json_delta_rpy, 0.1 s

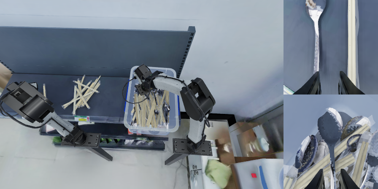R 316 -17 66, 31 22 -92, 61 -80 1, 20. L 207 629 43, 36 40 -84, 44 -87 -23, 23. Camera -176 -38 884, 49 3 -87, 7 -100 1

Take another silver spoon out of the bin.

{"right": {"position": {"x": 0.4, "y": 0.0, "z": -3.7}, "grip": 0.21}, "left": {"position": {"x": 4.0, "y": -13.5, "z": 2.7}, "rotation": {"roll": -0.8, "pitch": -0.1, "yaw": 1.5}}}
